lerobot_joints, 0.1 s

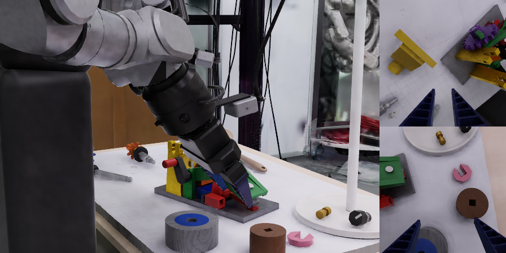R joints 26 -34 35 -130 17 52 -41, 212 -193 94, 61 5 -79, 0 -100 -7, 76. L joints -23 59 -29 -101 79 68 85, 319 208 149, 6 -44 -89, -37 -84 39, 25. Camera -261 -909 385, 47 86 -21, 88 -48 0
{"right_j1.pos": 26.4, "right_j2.pos": -34.3, "right_j3.pos": 35.2, "right_j4.pos": -130.2, "right_j5.pos": 17.1, "right_j6.pos": 52.1, "right_j7.pos": -41.1, "right_grip.pos": 73, "left_j1.pos": -22.8, "left_j2.pos": 59.2, "left_j3.pos": -29.3, "left_j4.pos": -101.1, "left_j5.pos": 78.7, "left_j6.pos": 68.1, "left_j7.pos": 84.6, "left_grip.pos": 24}

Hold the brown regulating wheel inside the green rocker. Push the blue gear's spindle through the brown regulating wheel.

{"right_j1.pos": 29.7, "right_j2.pos": -33.0, "right_j3.pos": 34.7, "right_j4.pos": -128.8, "right_j5.pos": 21.8, "right_j6.pos": 48.7, "right_j7.pos": -39.1, "right_grip.pos": 73, "left_j1.pos": -20.0, "left_j2.pos": 61.3, "left_j3.pos": -28.4, "left_j4.pos": -104.0, "left_j5.pos": 77.8, "left_j6.pos": 66.4, "left_j7.pos": 85.7, "left_grip.pos": 25}
